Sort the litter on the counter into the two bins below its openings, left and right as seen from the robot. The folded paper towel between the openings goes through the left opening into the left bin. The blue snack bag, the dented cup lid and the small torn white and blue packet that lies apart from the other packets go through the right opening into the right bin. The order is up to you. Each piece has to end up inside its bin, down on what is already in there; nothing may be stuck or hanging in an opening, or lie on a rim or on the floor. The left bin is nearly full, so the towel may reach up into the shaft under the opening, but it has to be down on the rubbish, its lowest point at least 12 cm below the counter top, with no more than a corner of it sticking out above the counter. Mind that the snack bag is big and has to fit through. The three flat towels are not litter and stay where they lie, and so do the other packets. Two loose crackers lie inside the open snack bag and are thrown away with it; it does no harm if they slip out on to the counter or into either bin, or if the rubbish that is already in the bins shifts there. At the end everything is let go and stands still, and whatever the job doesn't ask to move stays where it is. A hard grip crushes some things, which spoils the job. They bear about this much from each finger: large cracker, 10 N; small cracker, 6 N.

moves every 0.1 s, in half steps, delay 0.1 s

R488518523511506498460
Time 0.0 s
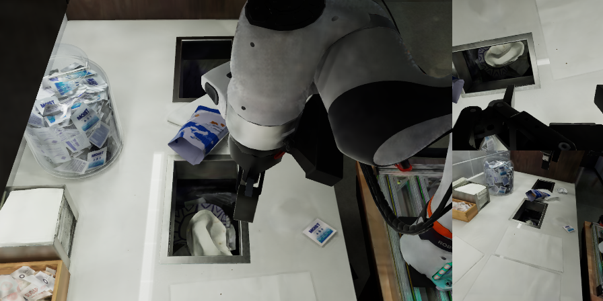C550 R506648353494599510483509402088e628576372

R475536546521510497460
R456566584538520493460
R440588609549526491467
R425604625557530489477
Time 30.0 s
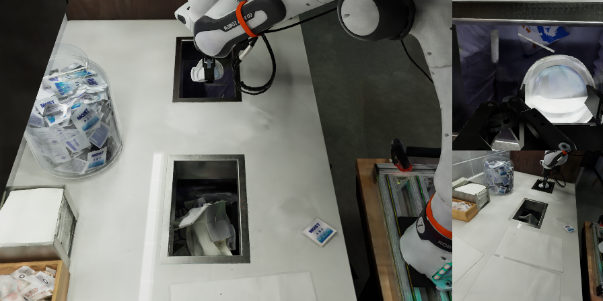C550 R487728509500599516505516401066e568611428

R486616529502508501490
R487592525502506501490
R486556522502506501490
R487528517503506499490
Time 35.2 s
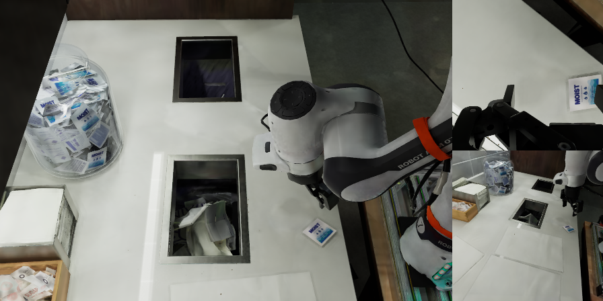C550 R543707394522596519563501422088e626577363

R533578433496490502500
R510586461494496506500
R496578476492500505500
R488570481491502504500
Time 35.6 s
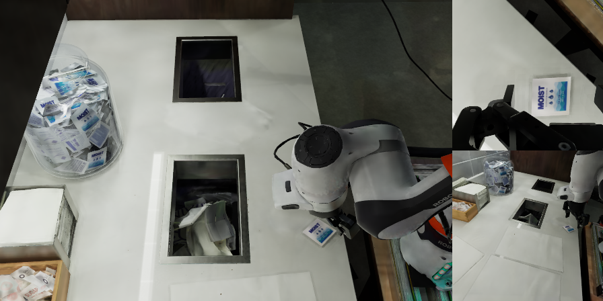C550 R552717382521595523571501429088e629577362

R484548485493502503500
R480530490495502504500
R479516492495502504500
R478506493497502505500
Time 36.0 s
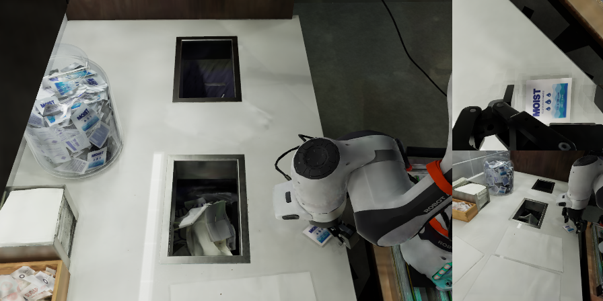C550 R553724381522595521570499429088e621576364

R477502492498502506500
R475502494497502508500
R480502494
R488502497
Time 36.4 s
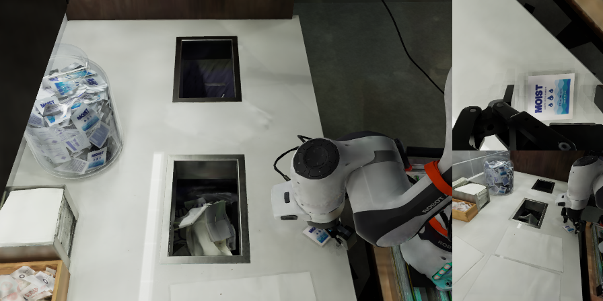C550 R551724381520596520570500428088e620576364

R495502497
hold
hold
hold
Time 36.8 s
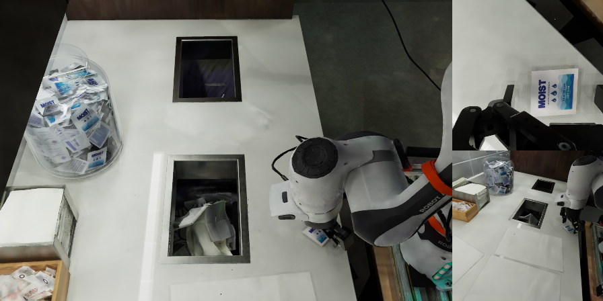C550 R550725380519596519570500428088e619576365

hold
hold
R502500501500500500460
R502502501500500500460
R502502501500500500460
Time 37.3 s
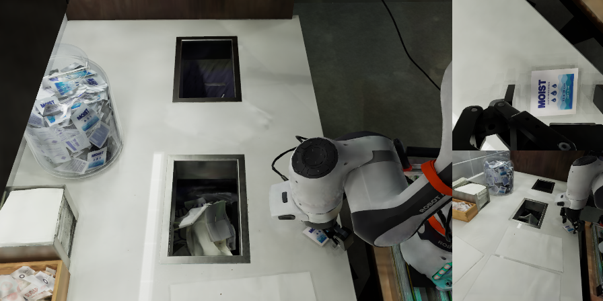C550 R550725380520596519570500428086e619576365

R502502501500500500460
R503502502500500500460
R503502502500500500460
R512470500499500497460e549506491
